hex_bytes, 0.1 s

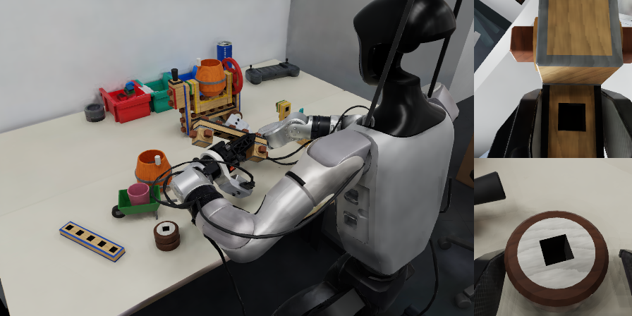R -43 599 881, -83 51 21, 25 2 97, 67. L 22 443 714, 65 -9 75, -52 67 53, 31. Camera 625, 0 57 82, 100 0 0

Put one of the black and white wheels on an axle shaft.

8038038018008008002FE800800800800800800FFF
